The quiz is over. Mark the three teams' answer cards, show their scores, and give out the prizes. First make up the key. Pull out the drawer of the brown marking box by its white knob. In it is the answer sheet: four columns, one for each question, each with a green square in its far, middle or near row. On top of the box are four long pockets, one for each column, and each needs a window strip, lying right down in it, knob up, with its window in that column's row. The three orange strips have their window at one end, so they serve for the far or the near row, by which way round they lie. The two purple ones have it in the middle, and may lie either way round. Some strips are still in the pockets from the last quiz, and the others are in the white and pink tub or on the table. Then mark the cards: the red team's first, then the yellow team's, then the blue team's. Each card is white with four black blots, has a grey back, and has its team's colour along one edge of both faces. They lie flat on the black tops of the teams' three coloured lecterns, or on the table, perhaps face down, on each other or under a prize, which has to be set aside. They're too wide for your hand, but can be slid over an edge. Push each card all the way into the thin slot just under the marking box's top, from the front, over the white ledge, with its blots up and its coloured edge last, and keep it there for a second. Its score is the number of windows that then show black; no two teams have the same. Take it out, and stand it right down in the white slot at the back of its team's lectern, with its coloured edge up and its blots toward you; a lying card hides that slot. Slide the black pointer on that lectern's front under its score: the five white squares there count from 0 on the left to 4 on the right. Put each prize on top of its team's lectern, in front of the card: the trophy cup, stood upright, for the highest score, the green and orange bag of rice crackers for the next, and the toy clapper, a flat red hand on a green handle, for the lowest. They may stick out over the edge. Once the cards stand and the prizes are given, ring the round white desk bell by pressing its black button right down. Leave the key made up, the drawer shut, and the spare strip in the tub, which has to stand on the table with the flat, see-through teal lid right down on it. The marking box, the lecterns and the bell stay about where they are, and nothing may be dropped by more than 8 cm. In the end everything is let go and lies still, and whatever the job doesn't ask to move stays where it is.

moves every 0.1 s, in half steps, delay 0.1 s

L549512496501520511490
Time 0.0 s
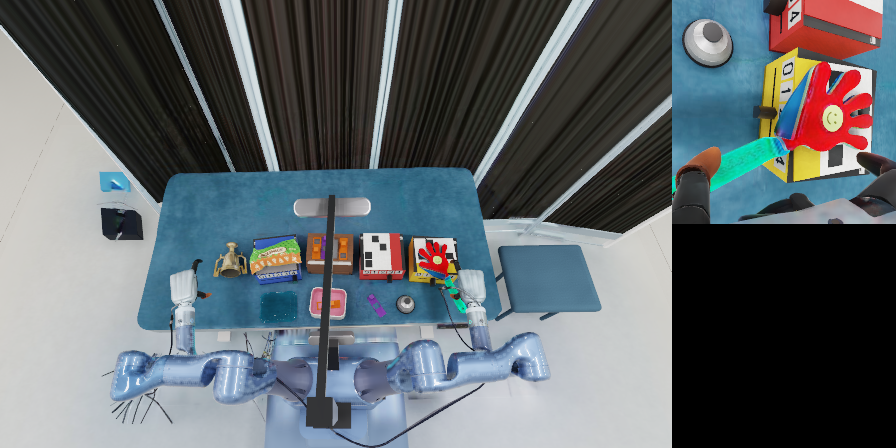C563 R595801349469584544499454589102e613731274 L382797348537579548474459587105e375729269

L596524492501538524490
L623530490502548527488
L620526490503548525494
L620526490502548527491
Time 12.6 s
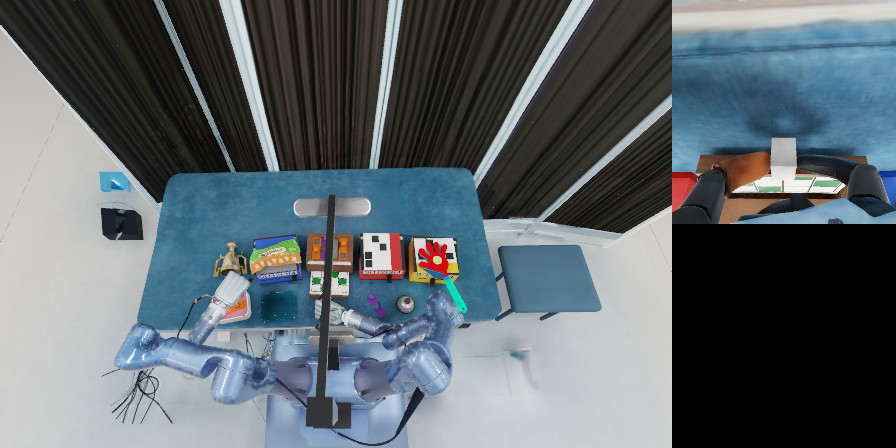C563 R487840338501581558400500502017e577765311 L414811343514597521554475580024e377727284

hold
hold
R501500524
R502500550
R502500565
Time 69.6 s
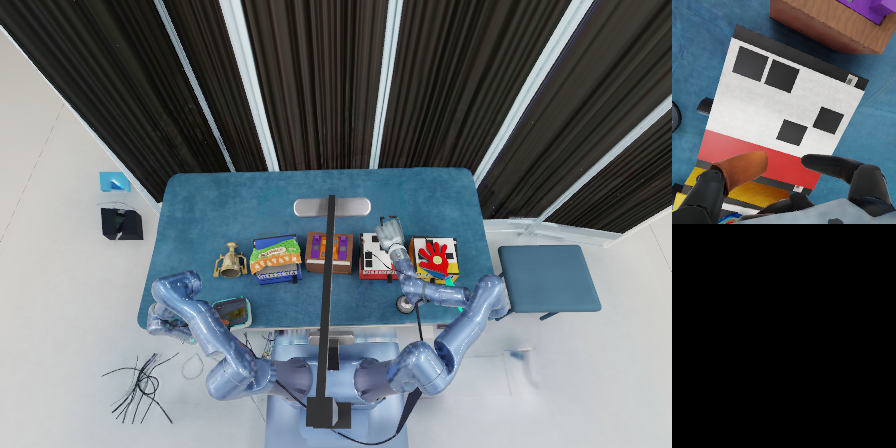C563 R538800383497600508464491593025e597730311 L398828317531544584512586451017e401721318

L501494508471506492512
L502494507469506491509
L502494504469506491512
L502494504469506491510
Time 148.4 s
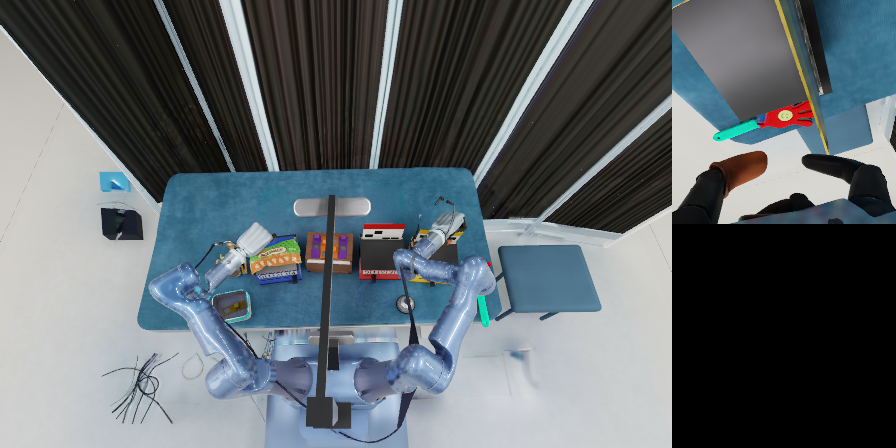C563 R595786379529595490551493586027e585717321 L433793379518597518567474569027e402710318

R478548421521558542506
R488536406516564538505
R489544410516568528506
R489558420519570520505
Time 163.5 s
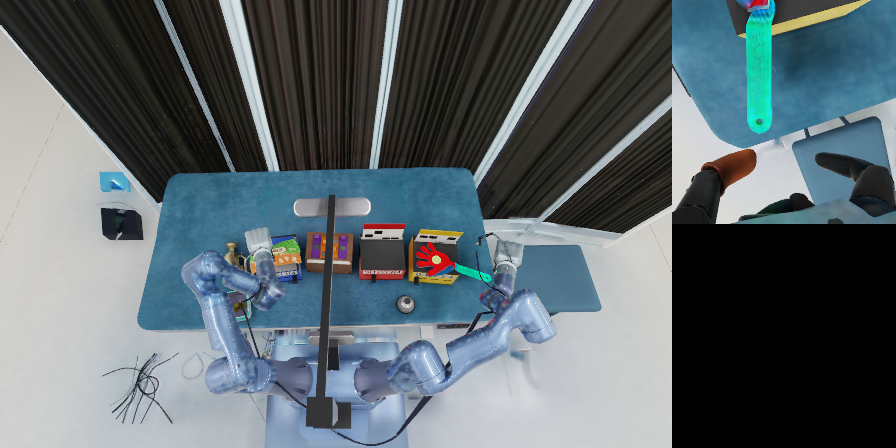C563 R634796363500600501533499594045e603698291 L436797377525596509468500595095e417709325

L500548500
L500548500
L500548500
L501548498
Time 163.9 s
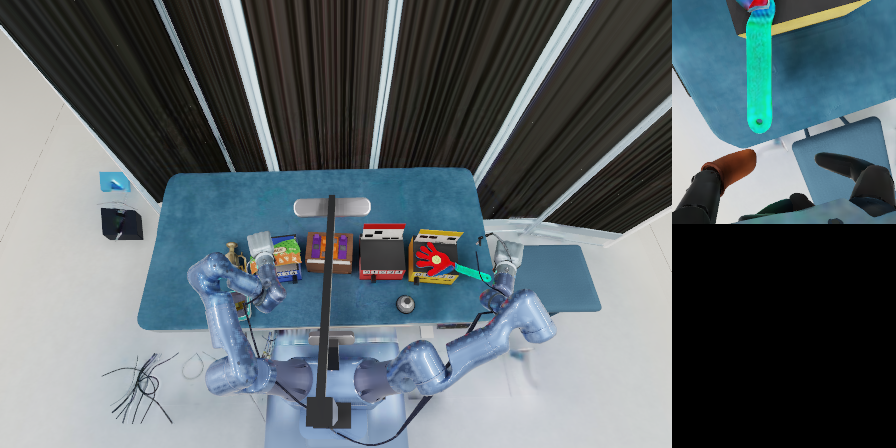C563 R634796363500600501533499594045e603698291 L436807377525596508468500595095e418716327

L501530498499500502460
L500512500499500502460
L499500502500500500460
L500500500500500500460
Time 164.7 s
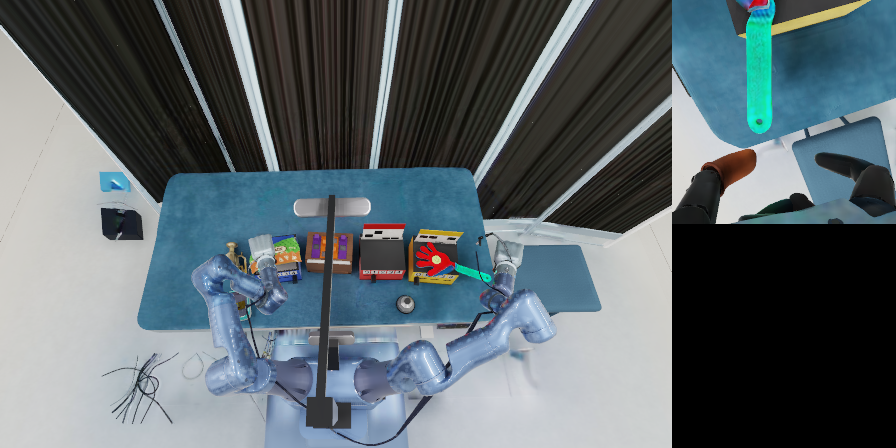C563 R634796363500600501533499594045e603698291 L436810377525597508468500595049e418718327

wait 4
L502480501
L502460501
L502448501
L502448501
L500468503
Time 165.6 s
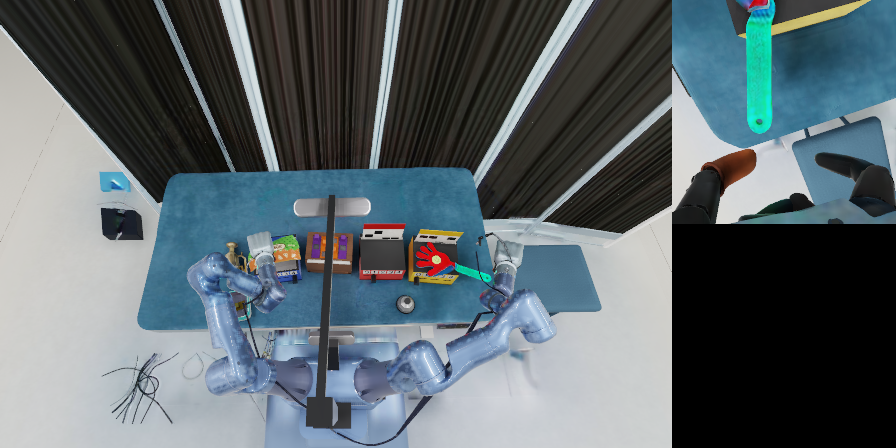C563 R634796363500600501533499594045e603698291 L436802376525597508468501595048e418714326

L500488503
hold
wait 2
L541468497492506497490
L582434493485510493490
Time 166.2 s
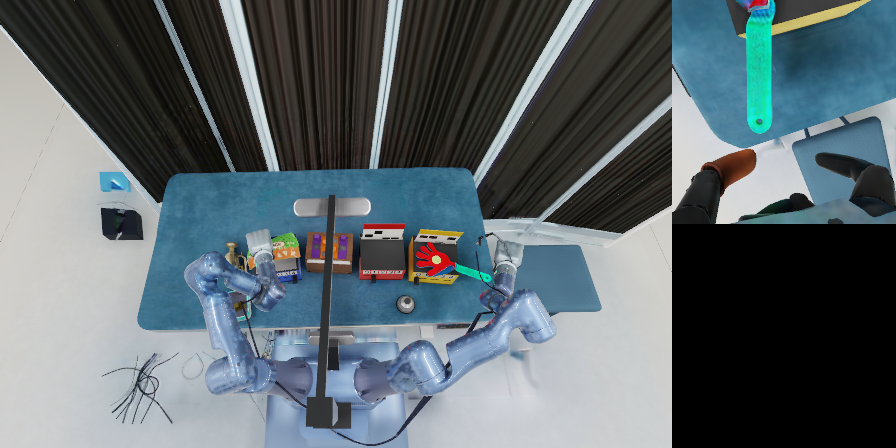C563 R634796363500600501533499594045e603698291 L438799376524597505469503595048e418707325

L610412500487514487490
L606412497486514486490
L602414497484514488490
L602410499487512487490
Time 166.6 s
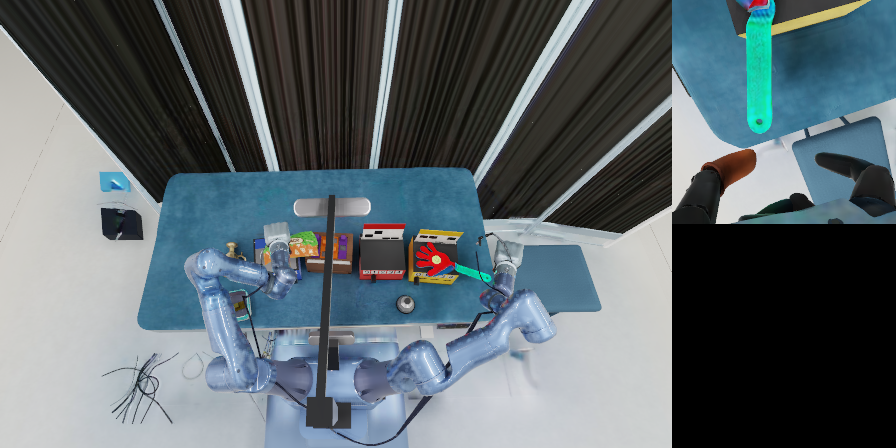C563 R634796363500600501533499594045e603698291 L461780374531594488481518597048e423692321

L605412496487512487490
L605412493487514487490
L601410485493518487490
L597408477497522488490
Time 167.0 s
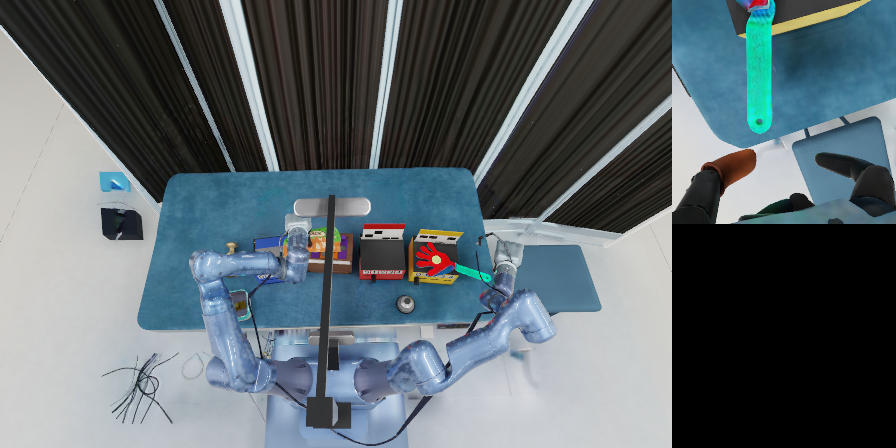C563 R634796363500600501533499594045e603698291 L479765372535591478493526596048e427685317

L606426479494530485490
L620444487491534480490
L625482500489532479490
L628512509489530479490
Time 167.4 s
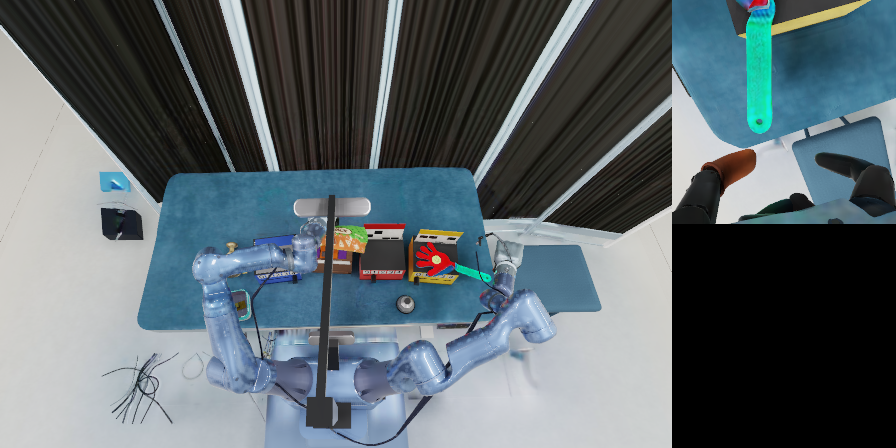C563 R634796363500600501533499594045e603698291 L501754369538586465518531593048e432685318

L612556510499524489490
L602582509512516497490
L584606503522514507490
L574612503527512511490
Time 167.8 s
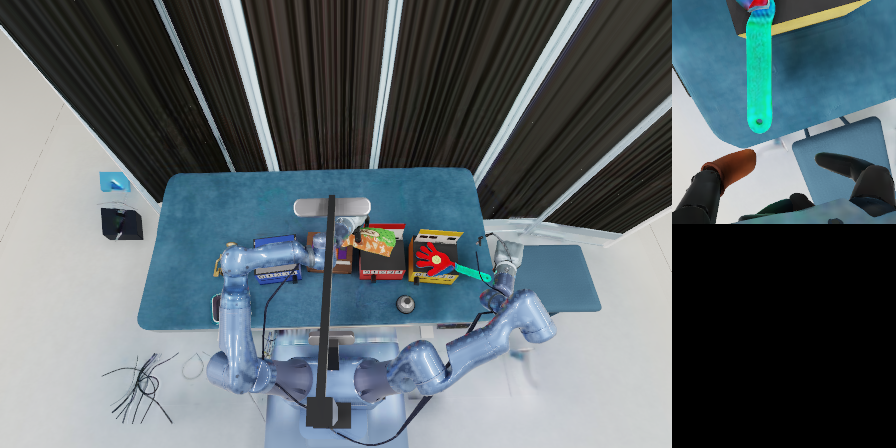C563 R634796363500600501533499594045e603698291 L521768373537586466530523593048e445696324

L566620501530510516490
L564620502533508516490
L557616502530506514490
L548614500526506513490
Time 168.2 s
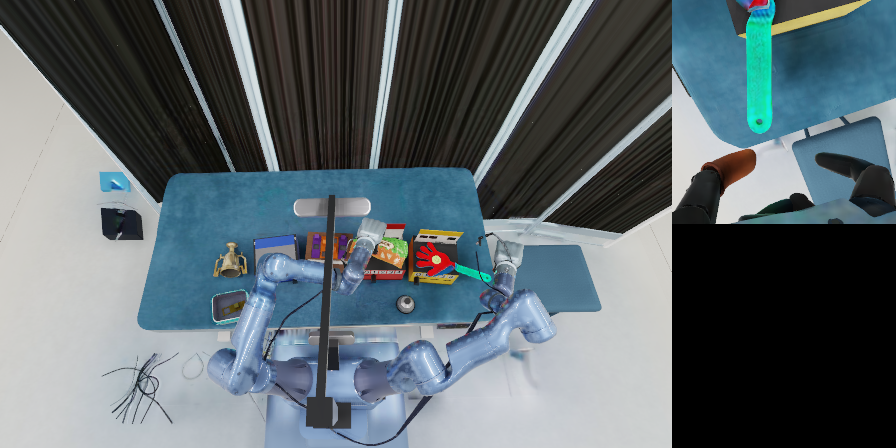C563 R634796363500600501533499594045e603698291 L535793374527595487534504594048e464714324

L528596500514504508490
L512582494505502504490
L503556500
L498544499
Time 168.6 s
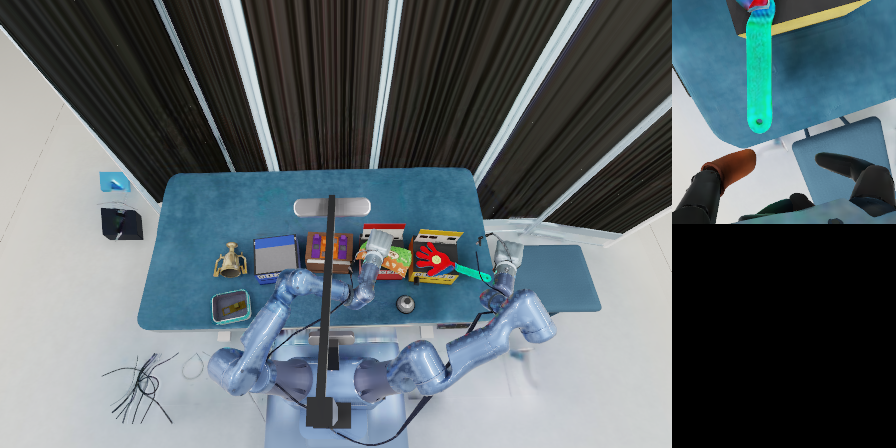C563 R634796363500600501533499594045e603698291 L538808374524596490535501594048e472726321

L499522502
L499508502
hold
hold
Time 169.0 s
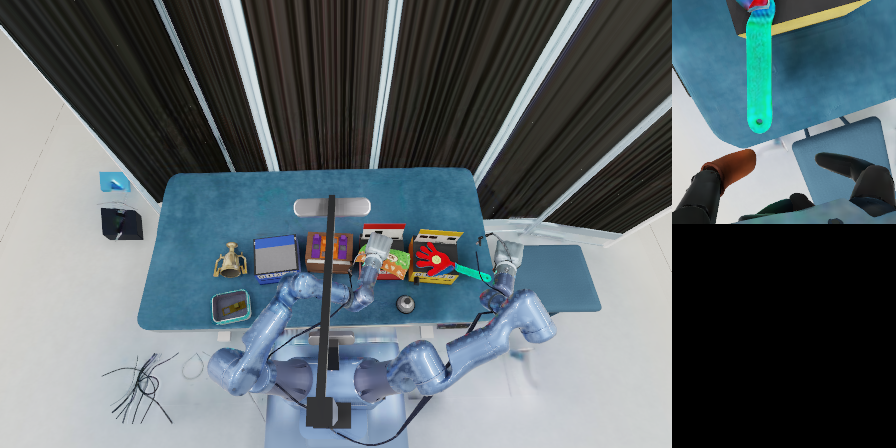C563 R634796363500600501533499594045e603698291 L538810374524597490535501594048e472728321

hold
hold
hold
L500502500500500500540
L500500500500500500540
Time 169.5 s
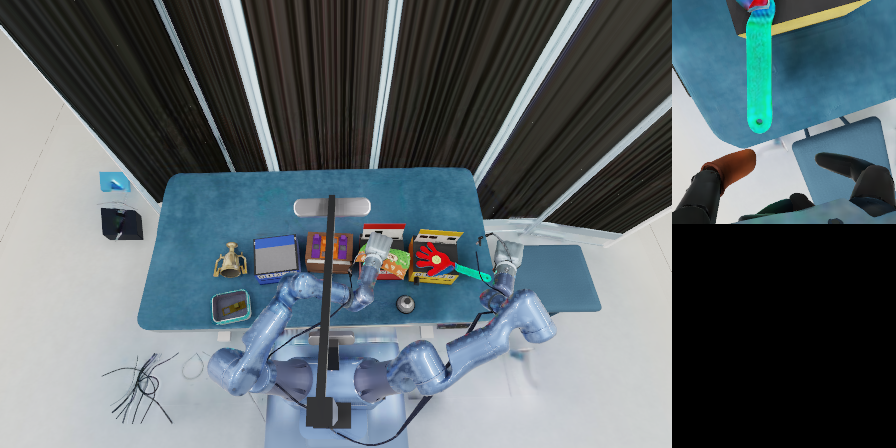C563 R634796363500600501533499594045e603698291 L538810374525596491535500594048e472728321

L500500500500500500540
L501500498500500500528
L501500498500500500519
L501500498500500500509
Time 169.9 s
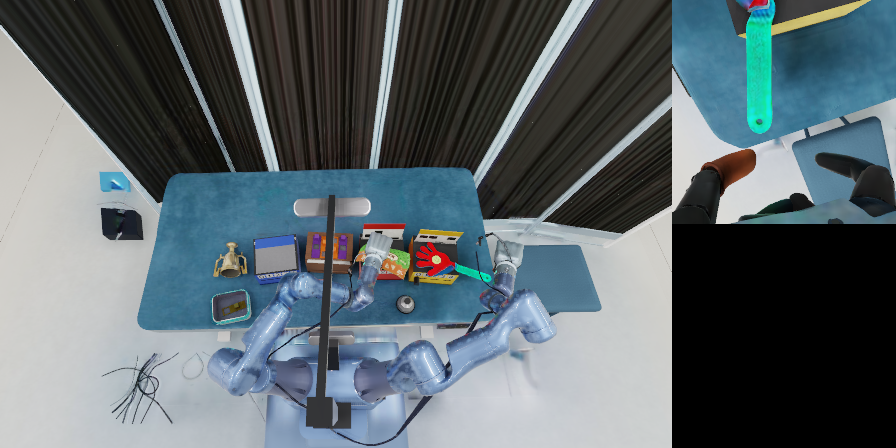C563 R634796363500600501533499594045e603698291 L538810374524597491535500594095e472728321

hold
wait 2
L500466500
L500432500
L479408511498494499496
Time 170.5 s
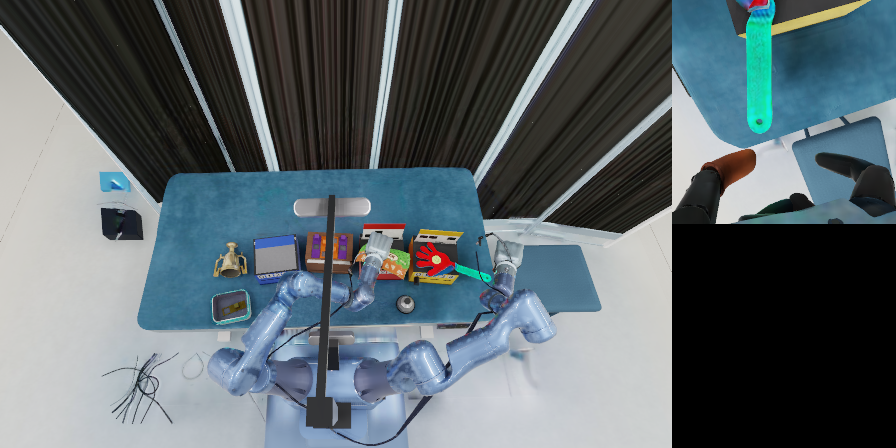C563 R634796363500600501533499594045e603698291 L538804374524597490535501594095e470723322

L455404515495488496500
L425406525491482495493
L411410529489478494493
L400416530489476494490
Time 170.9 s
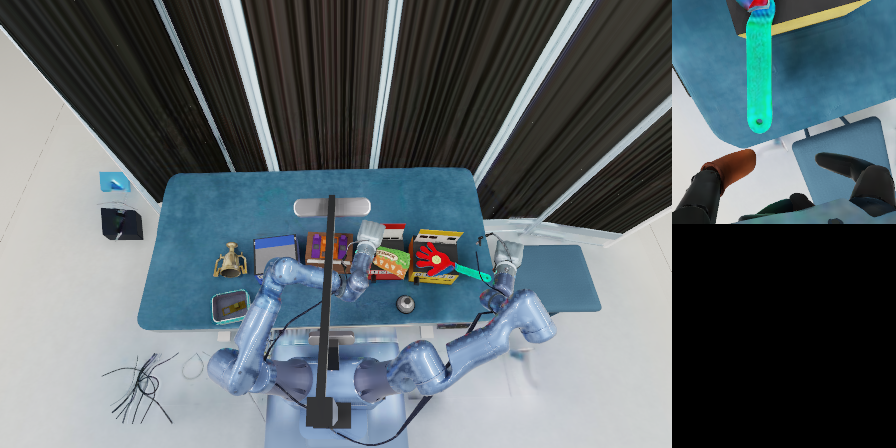C563 R634796363500600501533499594045e603698291 L525786377528595488524505597091e460710325

L398420529490476497493
L388436529492478501487
L384448528493478502491
L375478523497480508488
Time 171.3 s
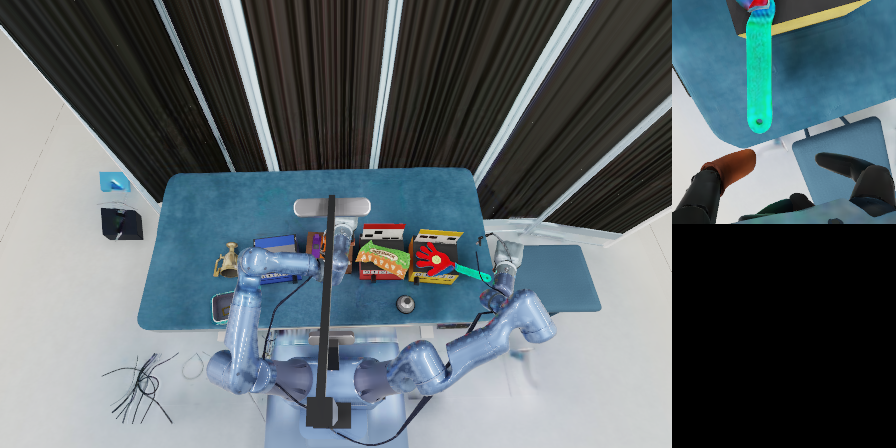C563 R634796363500600501533499594045e603698291 L504773383530594486509512599073e445699326

L373498522499484512492
L373520522504486521487
L376530527509488527491
L383546522511492531491
